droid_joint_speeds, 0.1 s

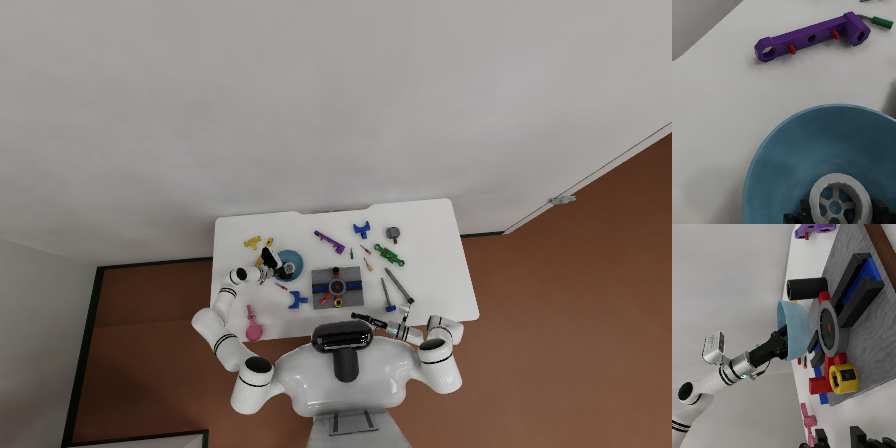R joints 19 110 -56 36 -93 -95 84, 157 -63 92, 41 90 -14, -11 -10 -99, 23. L joints -33 -86 132 49 -107 -44 72, 397 222 38, 24 -44 -87, -87 -49 1, 55. Camera 74 11 1396, 36 -2 -93, -10 -100 -1

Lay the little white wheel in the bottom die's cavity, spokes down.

[0.00, 0.00, 0.00, 0.00, 0.00, 0.00, 0.00, 0.60, -0.03, -0.08, 0.00, -0.11, 0.00, 0.01, 0.04, 0.04]
